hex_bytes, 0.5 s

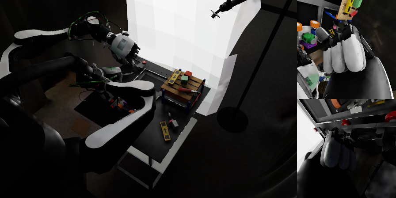R -186 844 762, -25 96 15, -54 -1 -84, 73, tips 33 119 72, 36 21 79, 23 74 6, 39 72 -7, 54 70 -19. L -95 746 846, -1 96 -28, 82 -16 -55, 36, tips 35 -105 75, 36 -43 78, 19 -74 13, 34 -73 -1, 49 -73 -14. Camera 899, 0 77 64, 100 0 0

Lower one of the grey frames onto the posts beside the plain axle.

7F095057679B5445E6ADC8008008008008008008008008008008008008008008008008008008008008008F3800800800800800800800800800800800800800800800
